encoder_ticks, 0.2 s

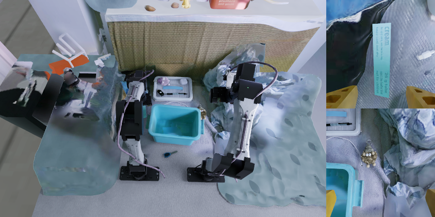R joints -14 76 98 -83 -6 -11, 275 -218 320, 49 0 -87, -1 -100 0, 94. L joints 1 106 79 -56 1 -9, 369 177 86, 12 0 -99, 17 -98 2, 50. Camera -188 47 994, 51 1 -86, 2 -100 0
1894,2915,3159,1105,1976,1921,94,2061,3253,2951,1406,2055,1949,50

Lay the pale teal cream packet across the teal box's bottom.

1894,2915,3159,1105,1976,1921,94,2061,3272,2924,1448,2056,1950,49
